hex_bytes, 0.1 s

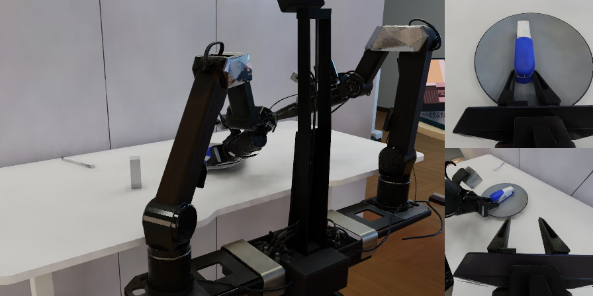R 162 259 1246, -91 37 17, 18 -1 98, 57. L -19 369 1150, -54 53 65, 79 4 62, 35. Camera 386, 0 28 96, 100 0 0

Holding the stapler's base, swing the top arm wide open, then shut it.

80080080080080080068F8058017FE800800800778
